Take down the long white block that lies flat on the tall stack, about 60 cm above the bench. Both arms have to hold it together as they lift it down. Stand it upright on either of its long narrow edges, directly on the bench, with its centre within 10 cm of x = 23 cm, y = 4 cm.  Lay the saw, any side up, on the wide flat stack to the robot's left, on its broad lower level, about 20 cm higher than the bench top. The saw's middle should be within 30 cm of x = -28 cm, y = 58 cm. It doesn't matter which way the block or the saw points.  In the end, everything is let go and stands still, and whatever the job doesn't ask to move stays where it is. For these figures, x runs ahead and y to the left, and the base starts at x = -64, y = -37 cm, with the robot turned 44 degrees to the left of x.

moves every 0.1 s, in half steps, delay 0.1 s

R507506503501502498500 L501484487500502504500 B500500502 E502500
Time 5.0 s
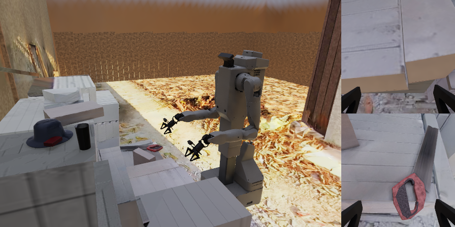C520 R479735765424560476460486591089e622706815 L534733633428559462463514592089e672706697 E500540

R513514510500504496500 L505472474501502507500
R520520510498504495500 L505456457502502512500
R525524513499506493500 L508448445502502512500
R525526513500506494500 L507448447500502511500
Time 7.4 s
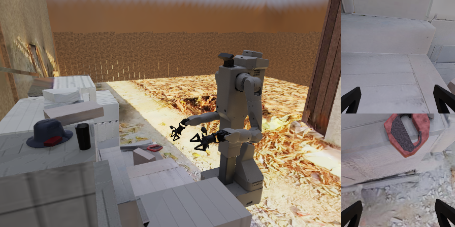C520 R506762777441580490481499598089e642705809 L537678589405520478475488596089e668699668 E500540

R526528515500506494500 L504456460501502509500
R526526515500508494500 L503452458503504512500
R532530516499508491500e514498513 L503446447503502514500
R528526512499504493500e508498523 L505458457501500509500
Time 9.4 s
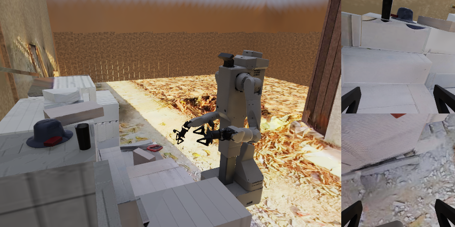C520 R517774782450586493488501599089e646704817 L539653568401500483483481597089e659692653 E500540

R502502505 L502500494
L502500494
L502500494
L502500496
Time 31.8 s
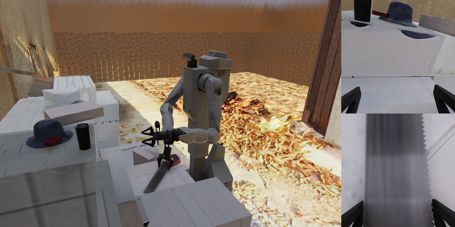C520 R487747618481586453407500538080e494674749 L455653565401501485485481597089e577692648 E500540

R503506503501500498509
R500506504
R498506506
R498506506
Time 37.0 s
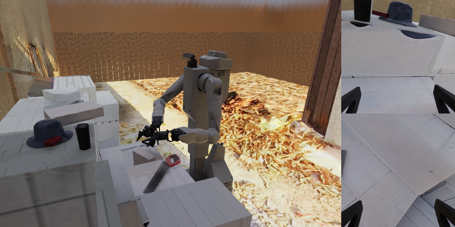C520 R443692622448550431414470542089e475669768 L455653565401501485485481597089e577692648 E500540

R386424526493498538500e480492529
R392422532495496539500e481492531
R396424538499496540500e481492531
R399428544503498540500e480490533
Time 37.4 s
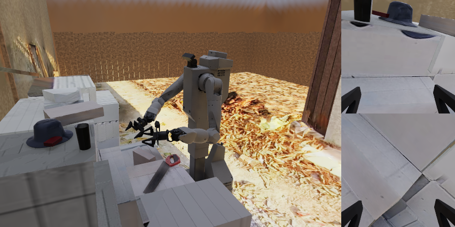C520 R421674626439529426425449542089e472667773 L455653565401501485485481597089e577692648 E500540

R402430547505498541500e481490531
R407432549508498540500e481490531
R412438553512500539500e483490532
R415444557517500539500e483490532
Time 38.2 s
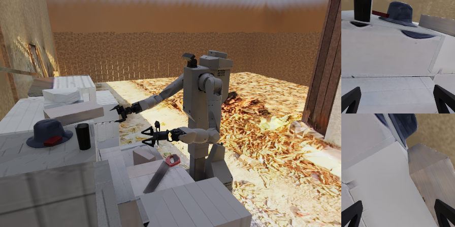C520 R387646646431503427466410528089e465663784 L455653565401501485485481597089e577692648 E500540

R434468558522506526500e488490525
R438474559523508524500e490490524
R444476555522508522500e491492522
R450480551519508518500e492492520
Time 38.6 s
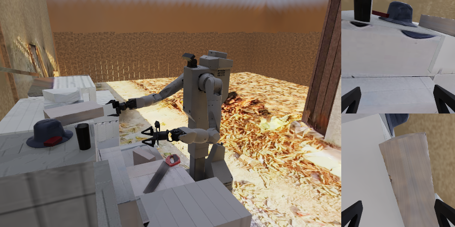C520 R375638656428500430486402514089e463661789 L455653565401501485485481597089e577692648 E500540

R455486547517508516500e493494517
R462490541517508511500e494494515
R470492533512506507500e496494511
R477496525509504506500e496496509
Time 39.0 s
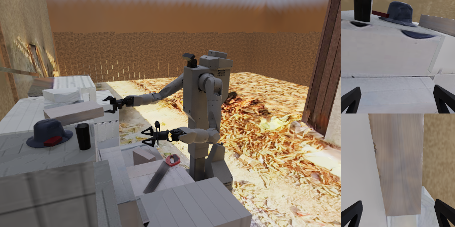C520 R367634665425500434497400503089e462660792 L455653565401501485485481597089e577692648 E500540

R484500517505504504500e498498506
R492504510e499500504
R496506505
R497506503
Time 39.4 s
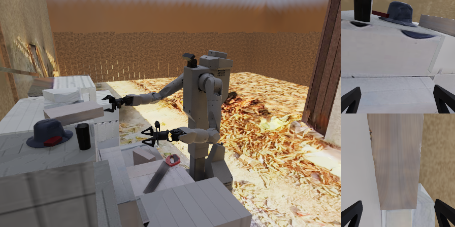C520 R365633667424499435500400501089e461660793 L455653565401501485485481597089e577692648 E500540

R497506501
R497504501
R497504501
R497504501
R497504503
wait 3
L489496511506500502500
R500500500 L478494522513502501500
R498500499 L461486538523504503500
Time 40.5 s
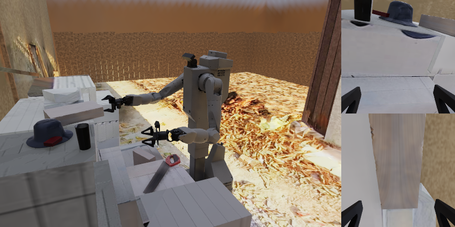C520 R365634667424500435500400501089e461660793 L454653565401501485485478596089e575692649 E500540

L449480553529506503500
L459482544520506504500
L460482542520504504500
R499498497 L454484544528504500500
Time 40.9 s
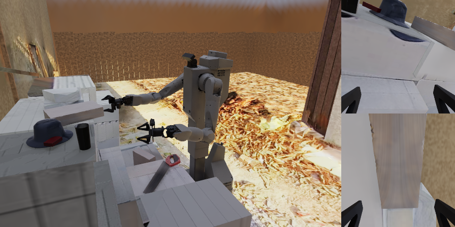C520 R364634668423500436500400500089e461659793 L446650574401502489489463592089e566693654 E500540

L455482542525504501500e457498522
L450474551524506505500e456498523
R501498498 L451482552527506502500
R501498498 L461484538525502501500
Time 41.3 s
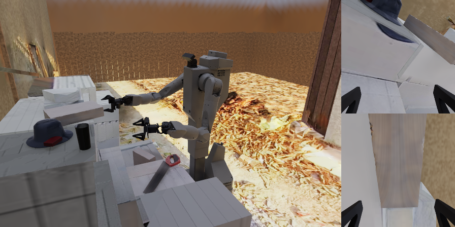C520 R364634668423500436500400500089e461659793 L438648582400504492491446584089e558693658 E500540

R500498496 L451478552526506504500e451494530
R499498497 L449480553529506503500e455492527
L456482545523506501500
R499498497 L456478541523504501500
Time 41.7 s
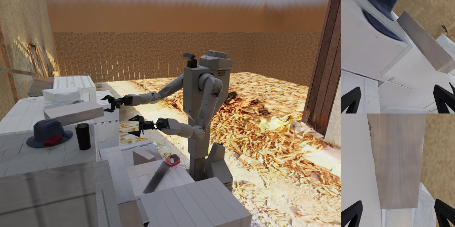C520 R364633667423500436500400500089e461659792 L429645592400505496494431572089e548692665 E500540

L450482551529506503500e448488538
R499498497 L451482552526506504500e464490526
R499498497 L452484550523506501500
L454484540528502500500
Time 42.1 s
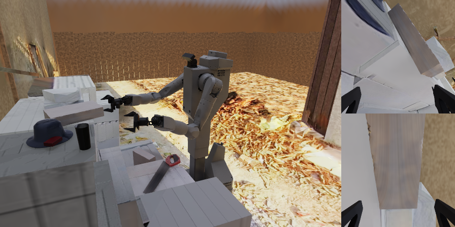C520 R363633667423500436500400500089e461659792 L420643601400505501497419558089e538689672 E500540

R498498499 L457476543525504503500
L450478555526506504500e466486527
R499498497 L449484553530506501500e468484526
L459486539523504501500
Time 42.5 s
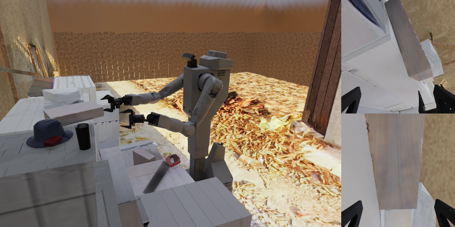C520 R363633667423500436500400500089e461659792 L411640610400504505498409541089e530686679 E500540

L458480541523504503500
R499498497 L450480551529506503500e468482526
L452482550527504502500e484488509
L455484549523506501500
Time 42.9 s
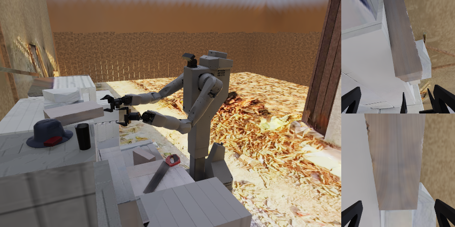C520 R363633667423500436500400500089e461658791 L402637619400502509500403523089e524683684 E500540

R501498498 L457486537526502500500
L457482537525502501500e483486506
L449482547518506503500e493492484
L456494523509504499500
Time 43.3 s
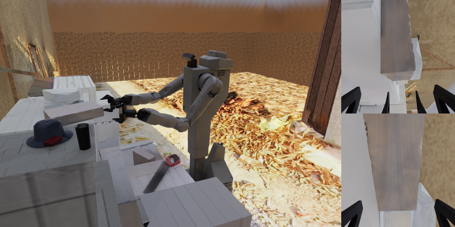C520 R363632667423500436500400500089e461658791 L393633629401499512501400506089e520680687 E500540

R497500501 L467502491507498498500
L468492505506500500500e501494466
L472490511e509498456
L487498499
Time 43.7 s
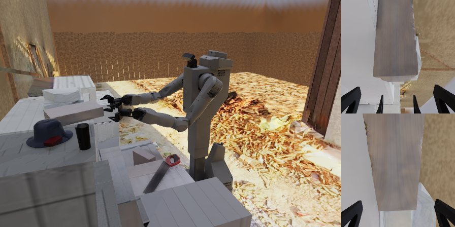C520 R362632667423500436500400500089e461658791 L385633633401499514501400500089e519678683 E500540

L493500484
L487498495e508498469
L483496500e508496464
R500500500 L486496497
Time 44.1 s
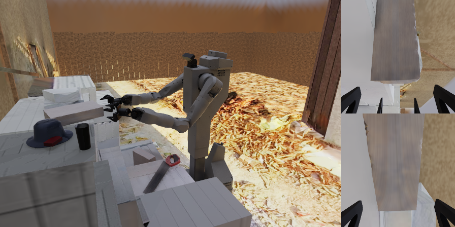C520 R362632667423500436500400500089e461658791 L382633633401499513501400500089e520678678 E500540

R498500499 L490496487
L488496497
L492496499e501496486
L496496500e503498486
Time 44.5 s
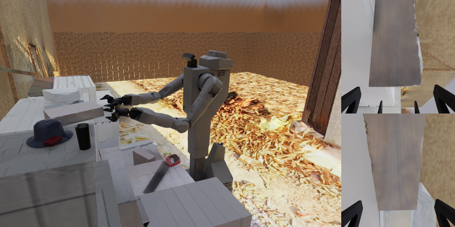C520 R362633667423500436500400500089e461658791 L380633632401500513500400501089e520677675 E500540

L500498496
L501496492
L501496496
L501496498
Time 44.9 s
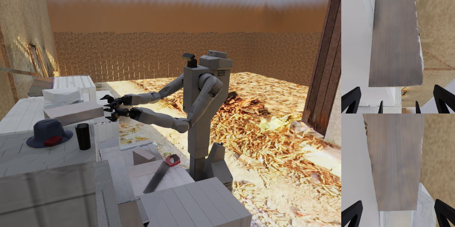C520 R362632667423500436500400500089e461658790 L380633633401500513500400501089e520677674 E500540

L500498496
L499498497
L501496498
L501496498
L501496496
L501498498
L499498497
L499498497
L501496498
R493500495 L494496498
R489498489 L487500499
R486498486 L481498499
R487496484 L480500501
R484496485 L479498505
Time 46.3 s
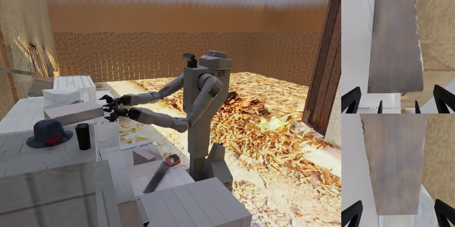C520 R360632665423500436500400500089e460657788 L378633632401499513501400501089e519675673 E500540

R484498487 L481498505e495490485
R484498485 L480500503e496490483
R484498485 L483500500
R484498485 L483498495
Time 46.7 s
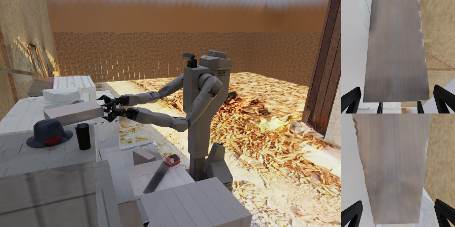C520 R356632662423500436500400500089e460655784 L373634633401500513501400501089e518673672 E500540

R484498485 L480498501
R482500484 L477498504
R482502484 L478498506
R492502488 L485498505
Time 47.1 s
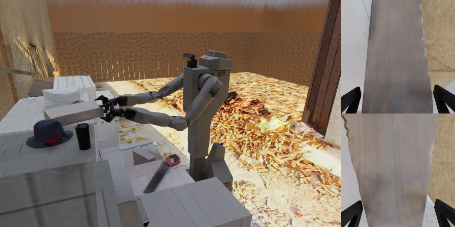C520 R353632660423500436500400500089e459653780 L370634632401500513501400501089e516671671 E500540

R494502489 L488496504
R491502490 L488498504
R488504491 L485500505
R494502493 L490498504e498494488
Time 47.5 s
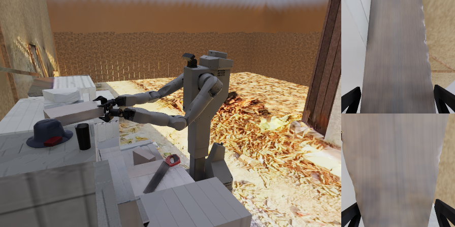C520 R351632658423500436500400500089e459651777 L368634632401500512500400501089e514669670 E500540

R495502491 L490498504e499494487
R491504490 L489498506
R492504493 L491498494
R498500495500498500460 L496496499502500501460
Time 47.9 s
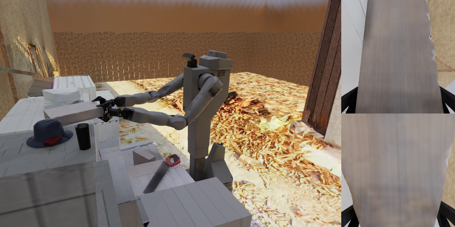C520 R349633656423500436500400500089e459650774 L365634634401500513500400501089e513668669 E500540

R501500498500498500460 L498496499502500501460
R499500502500500500460 L499500502500500500460
R500498500500500500460 L500500500500500500460
R500498500500500500460 L500500500500500500460
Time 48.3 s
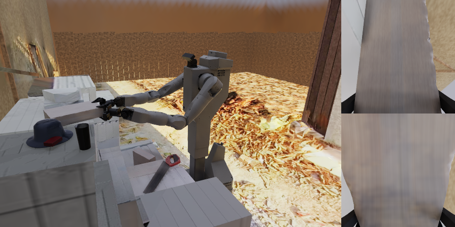C520 R349633656423501436499400500073e459650774 L365634634401499513501400501073e513668669 E500540

R500498500500500500460 L500500500500500500460
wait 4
R499494502 L500494500
R500488500 L500490500501500498490
R500486500503500499490 L500486500
R501482498 L499482497503500497490
R501482498 L499482497
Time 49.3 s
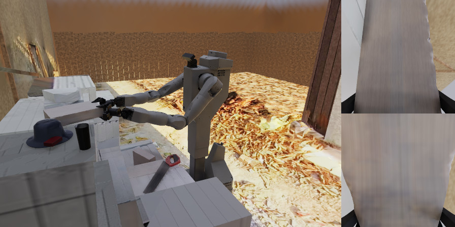C520 R349633656423501436499400500073e459649774 L365633634401500513500400500073e513668669 E500540

R500482500 L501484496
R500484500503500499490 L501484496
R500482500 L501482496501498498490
R500480500 L501480496
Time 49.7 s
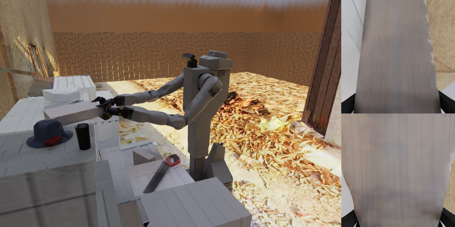C520 R349632656423503436498400499073e458648774 L365632633401501513499400499073e512667669 E500540

R502480501 L501480496
R502480501 L501480498501500498490
R502478501501500498490 L501480498e499494487
R502478501 L501478496e499494487
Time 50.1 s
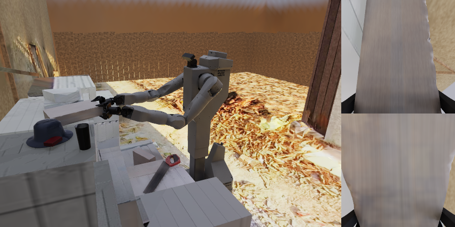C520 R349631655423504436497400498073e458648774 L365631633401502513498400498073e512666669 E500540

R503478499 L500478500
R503480499 L501480498
R503482499 L502480501
R503482499 L502482501
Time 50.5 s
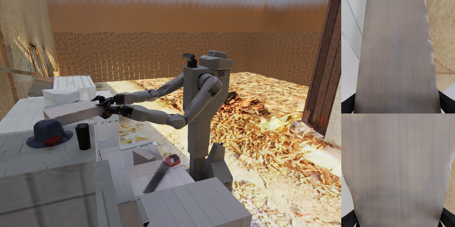C520 R349630655423505436496400497073e458647774 L365631633401502513497400498073e512666668 E500540

R503482499 L502482501
R503482499 L502482501
R503484499 L502482501
R503484499 L500484500
R503484499 L500484500
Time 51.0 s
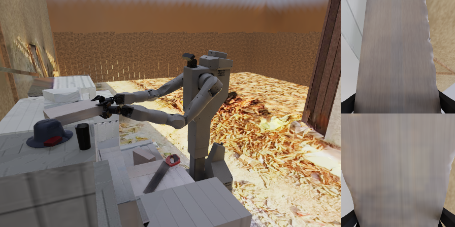C520 R349630655423505436496400497073e457647774 L365630633401503513497400497073e512666668 E500540

R503484499 L500484500
R503484499 L500484500
R503484499 L500484500
R503486499 L500486500
R503486499 L500486500
R503488499 L500488500
R503488499 L500488500
R503486499 L500488500
R503486499 L500488500
R503488499 L502490501
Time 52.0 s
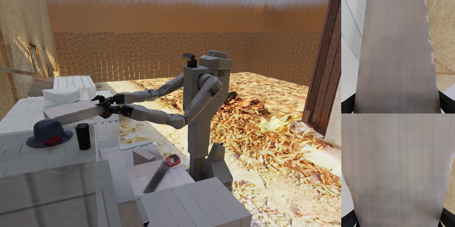C520 R349629655423506436495400497073e457647774 L365630633401503513497400497073e512666668 E500540

R503488499 L500492500
R503488497 L500492500
R503488497 L500492500
R503488499 L500492500
R503488499 L500492500
R503488497 L500492500
R503488499 L500492500
R503488499 L500494500
R503488499 L500494500
R503488497 L500494500
R503488499 L500494500
R507488503 L506494502
R511488504 L510494506
R516488509 L513496510
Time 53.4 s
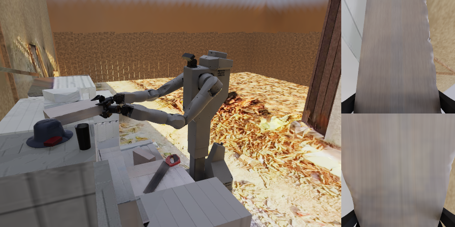C520 R349629656423506436495400497073e457647774 L365630634401504513496400498073e512666668 E500540

R518490509 L515498510
R519490512 L518498514
R521488513 L520496514
R523488513 L520496514
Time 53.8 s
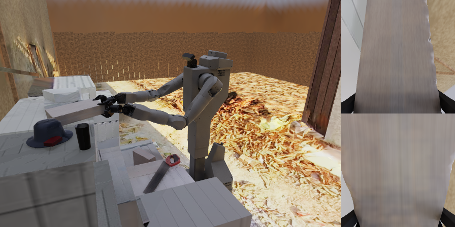C520 R351629658423506437494400497073e457649778 L367630636401505513495400498073e513668669 E500540

R500500500500500500490 L500500500500500500490 B500500500
R500500500 L500500500
R500494496 L496496499
R502494501 L501492503
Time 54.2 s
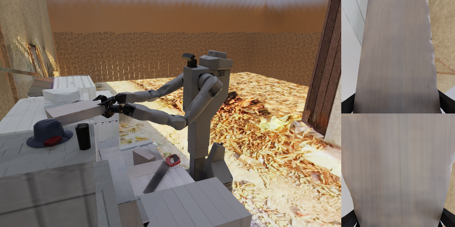C520 R352630658423507437494400496073e457649778 L368630636401506513494400498073e514669670 E500540

R503494497 L502494501
R505494498 L502494501
R506494500499498504490 L504494501500500504490
R508492501498496506490 L505494504501500507490
R507492503498498506490 L507494505503502508490
R509490504 L507492505501502507490
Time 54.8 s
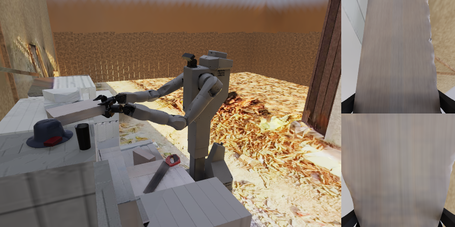C520 R352630659423506436495400496073e457649779 L368631637401505513494400498073e514669670 E500540

R512486503 L509488506
R512484503 L509488504
R512484503 L509486504
R511482504 L509486506
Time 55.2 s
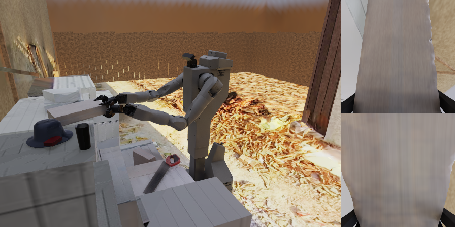C520 R353630660423506437495400496073e457650780 L370631638401505513494400498073e515670671 E500540

R511482504 L509486506502500505490
R511480504 L509486506501500507490e512508492
R513480505 L511484504501500507490e513508490
R514480503 L512484503500500506490
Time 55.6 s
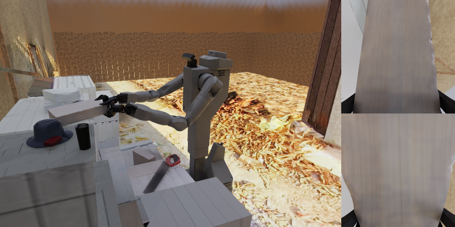C520 R355630661423507436495400496073e457651782 L371631639401505513494400498073e516672671 E500540

R516480504 L513484505500500506490
R515480506 L513486505501500507490
R517480507 L515486506501502507490
R517480507 L514486508501502507490
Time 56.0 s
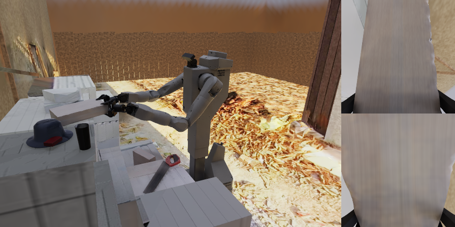C520 R357630662423507436495400496073e457652784 L373631640401506512494400498073e518673671 E500540

R516480509 L514486508500500506490
R516480509 L515486510501500507490
R518480509 L515486510501500507490
R519480512 L517486511501500507490
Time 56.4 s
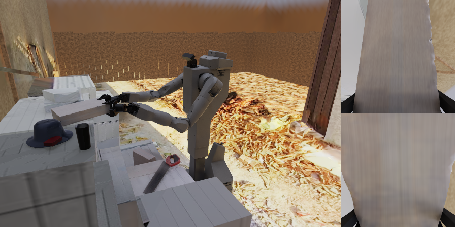C520 R359630664423507436495400496073e458653787 L375631642401506512494400498073e519675672 E500540

R519480512 L516484513501502507490
R521480513 L516486513501502507490e516512498
R500500500500500500490 L500500500500500500490
R500500500 L500500500
